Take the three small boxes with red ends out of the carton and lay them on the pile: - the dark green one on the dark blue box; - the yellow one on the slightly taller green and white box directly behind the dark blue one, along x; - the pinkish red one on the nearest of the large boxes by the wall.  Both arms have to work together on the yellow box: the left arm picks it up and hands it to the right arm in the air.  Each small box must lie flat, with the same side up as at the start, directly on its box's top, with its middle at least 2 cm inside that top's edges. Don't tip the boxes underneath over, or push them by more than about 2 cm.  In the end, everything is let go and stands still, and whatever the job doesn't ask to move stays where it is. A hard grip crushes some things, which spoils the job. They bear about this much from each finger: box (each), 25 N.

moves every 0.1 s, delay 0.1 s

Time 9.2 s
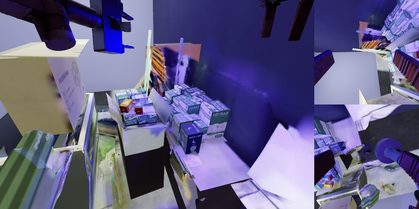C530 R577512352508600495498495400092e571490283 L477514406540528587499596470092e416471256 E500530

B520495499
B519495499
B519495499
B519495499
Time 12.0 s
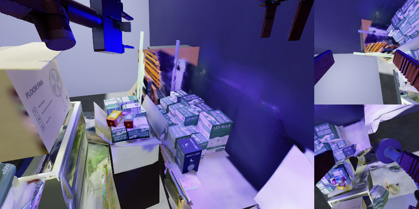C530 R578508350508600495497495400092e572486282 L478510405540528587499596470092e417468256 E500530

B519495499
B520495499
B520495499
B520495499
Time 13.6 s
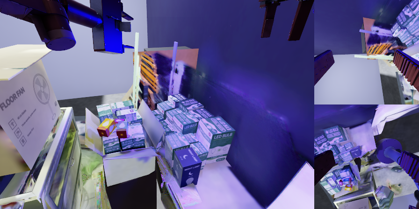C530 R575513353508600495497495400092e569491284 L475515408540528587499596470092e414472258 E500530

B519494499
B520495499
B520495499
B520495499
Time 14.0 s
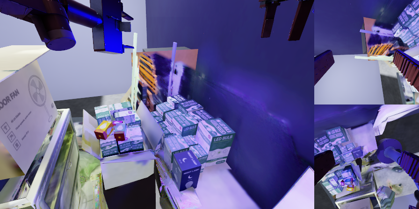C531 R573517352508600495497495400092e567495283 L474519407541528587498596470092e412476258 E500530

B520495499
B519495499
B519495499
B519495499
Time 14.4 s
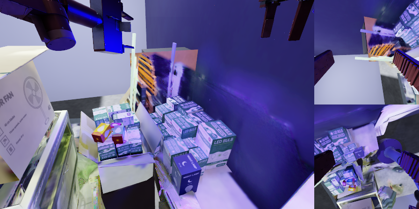C530 R569512353508600495497495400092e564490284 L469513407540528587499596470092e408471258 E500530

B519494499
B520494499
B520494499
B515496499
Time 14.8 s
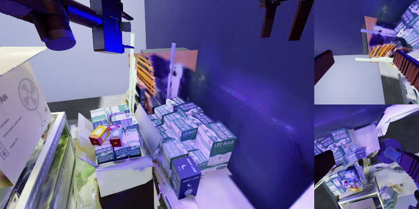C530 R576512351508600495497495400092e570490282 L476513406541528587499596470092e414471256 E500530

B510497499
B505498499
hold
hold
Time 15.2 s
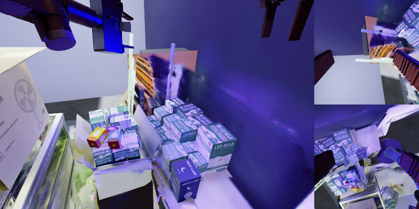C530 R574511352508600495498495400092e568489283 L474513406540528587499596470092e413470257 E500530

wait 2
L500500501501501501500e503501500
L499504506503503504500e506503505
L500510512505506510500e508506511
L501520516506510515500e512509518
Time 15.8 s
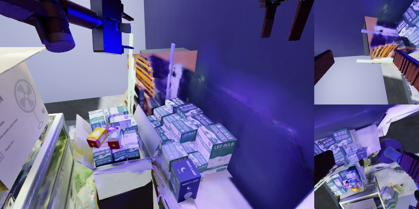C530 R574511352508600495498495400092e568489283 L474514409542527587490596475092e415472260 E500530

L502531516507513520500e515512522
L503545513506517524500e517515526
L503559508503520527500e518519528
L499575500500523531500e520521529
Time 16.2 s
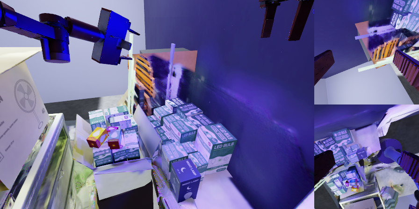C530 R574511352508600495498495400092e568489283 L474528414550534579460591487092e421477268 E500530

L492589489495525533500e520524529
L480599478490526534500e520526529
L467602468486526535500e520528527
L453598460483524534500e519528525
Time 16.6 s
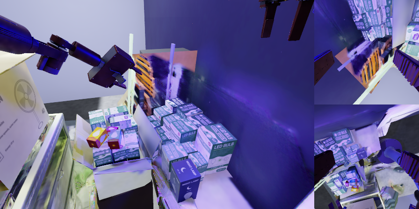C530 R574511352508600495498495400092e568489283 L469566408552566554420560503092e428487280 E500530

L442588453480521533500e518528522
L434573450478518531500e516527519
L432556451479514528500e514525517
L436539456481511525500e512521513
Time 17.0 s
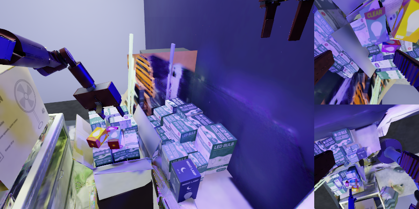C530 R574511352508600495498495400092e568489283 L445600389525595518404522518092e435498289 E500530

L445524463483508521500e510518511
L459513472487505515500e507514508
L475506484492502509500e504508504
L490501493497500504500e502503501
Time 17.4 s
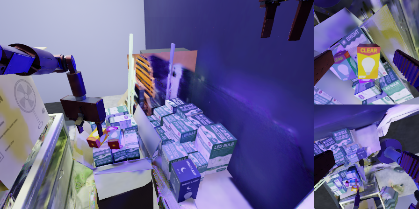C530 R574511352508600495498495400092e568489283 L425610375501600495403502526092e439504293 E500530

L497499498
L499499499
L498499499
L498499499
L498499499
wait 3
L501504503500500500495
L503509506500501500495
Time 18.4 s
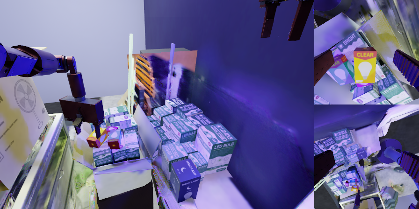C530 R574511352508600495498495400092e568489283 L424610374498600493404500526091e439506294 E500530

L503508505500501500495
L503507505500500500495e488500506
L503509507500500500495e485500507
L501507505500500500495
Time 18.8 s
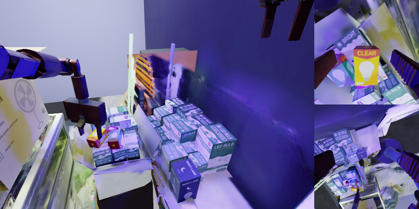C530 R574511352508600495498495400092e568489283 L425614376498600493404500527083e437507296 E500530

L502508505500500500495
L503509507500501500495
L502507505500501500495e491502505
L501508502500500500495e490499504
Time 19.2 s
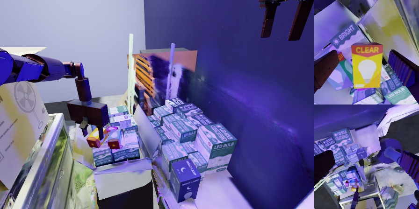C530 R574511352508600495498495400092e568489283 L426617379498600493404500528076e435510299 E500530

L500510502500500499495
L501511502500500500495
L500511502
L500512501
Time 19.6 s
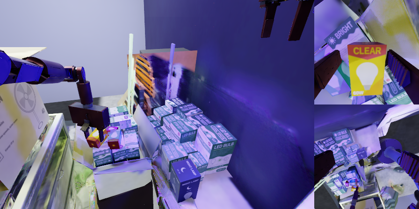C530 R574511352508600495498495400092e568489283 L426622380498600492404500528069e432511301 E500530

L501512501e492502504
L501511502e490502505
L500511502
L499506501500500499495
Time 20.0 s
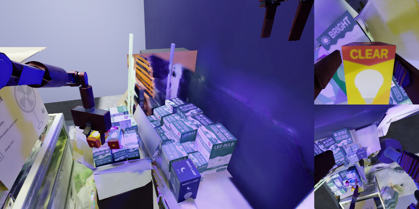C530 R574511352508600495498495400092e568489283 L426627380498600493404500528069e430512303 E500530

L500501500500500499495
L500500500500500500495
L500500500500500500495
L500499500500500500495
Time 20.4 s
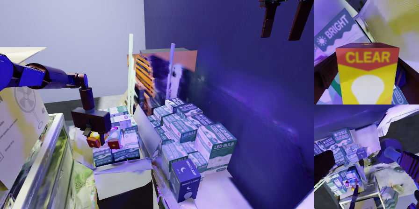C530 R574511352508600495498495400092e568489283 L426628380498600492404500527061e429513303 E500530

L500499500500500500495
L500499500501500500495
L500499500501500500495
L500499500500500500495
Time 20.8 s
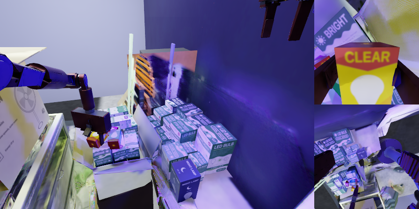C530 R574511352508600495498495400092e568489283 L426628380498600493404500527054e430513303 E500530

L500499500500500500495
L500500500500500500495
L500499500500500500495
L500499500500500500495
